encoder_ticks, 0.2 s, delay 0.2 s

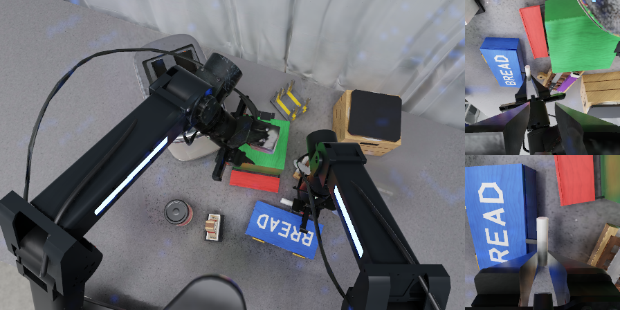R joints 15 132 96 -65 -4 110, 359 -134 52, -25 2 -97, 96 -8 -25, 13. L joints -19 125 111 -64 35 72, 412 9 198, -6 -60 -80, 100 -6 -3, 31. Camera 245 5 797, 25 7 -97, 27 -96 0
2221,3555,3136,1313,1998,3301,13,1836,3475,3308,1323,2451,2863,31

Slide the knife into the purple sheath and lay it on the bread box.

2221,3561,3138,1304,1995,3300,26,1836,3475,3308,1323,2451,2863,30
